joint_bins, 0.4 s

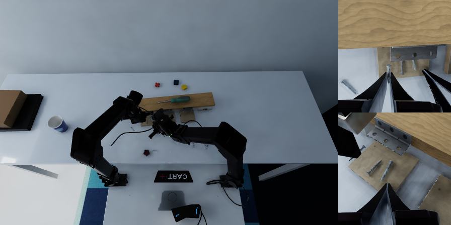R joints 55 108 59 13 8 7, 294 102 21, 55 59 -59, 72 -69 -1, 1. L joints -23 91 65 -51 7 -27, 298 169 43, 17 -18 -97, 9 -98 19, 4. Camera -145 6 933, 49 1 -87, 1 -100 -1

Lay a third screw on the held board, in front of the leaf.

128 128 128 128 128 128 6 126 133 126 135 127 123 2
